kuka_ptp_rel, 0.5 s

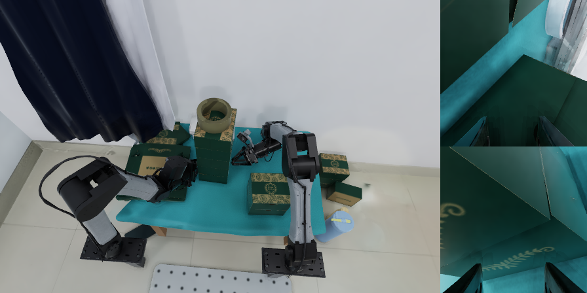R joints 9 141 101 -74 -66 -68, 364 -96 42, -31 88 -37, 72 -4 -70, 44. L joints -41 99 32 35 -9 -111, 329 60 47, 73 -43 -54, 58 -4 82, 34. Camera -131 -46 909, 54 2 -84, 7 -100 2

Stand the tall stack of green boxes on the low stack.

R: PTP_REL {A1 2.51, A2 0.27, A3 0.41, A4 -0.22, A5 -3.11, A6 -0.25}
R: GRIP(43.7)
L: PTP_REL {A1 -0.90, A2 -1.05, A3 1.28, A4 1.30, A5 4.97, A6 0.52}
L: GRIP(33.7)
